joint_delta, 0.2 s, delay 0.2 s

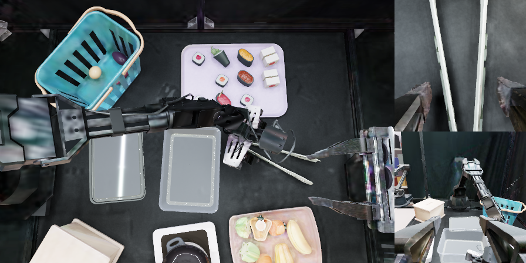R joints -1 -56 70 1 -14 -1, 2 -176 300, 0 100 0, 100 0 3, 55. L joints 15 42 -14 -45 35 71, 78 -150 37, -26 -61 -75, -92 38 1, 49. Camera -4 -1 707, 18 1 -98, 1 -100 -1

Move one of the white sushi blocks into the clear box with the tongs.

L494517489490491513499
